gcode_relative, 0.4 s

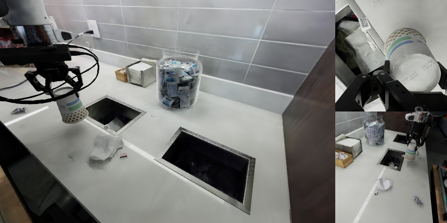R 374 -50 142, 0 -1 -100, -85 53 0, 66. Camera 231 -575 399, 67 44 -60, 57 -82 3

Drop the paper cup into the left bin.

G91 G1 X40.6 Y-26.2 Z-7.2 A0.2 B0.0 C-0.7 S65.0
